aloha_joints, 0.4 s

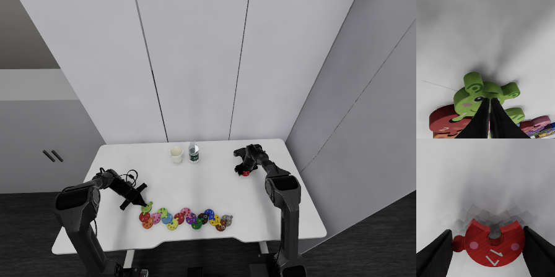R joints 6 129 -97 -1 57 -14, 463 -257 30, 13 4 -99, 32 -95 1, 61. L joints 13 117 -65 -31 65 -9, 303 268 27, -19 -51 -84, 67 -69 27, 0. Camera -81 -15 880, 69 -4 -72, -5 -100 1
[0.225, 2.048, -1.133, -0.544, 1.135, -0.159, 0.00, 0.112, 2.256, -1.689, -0.014, 0.996, -0.242, 0.61]

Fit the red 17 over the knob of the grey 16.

[0.221, 2.050, -1.124, -0.531, 1.119, -0.161, 0.00, 0.110, 2.242, -1.684, -0.011, 0.999, -0.245, 0.50]
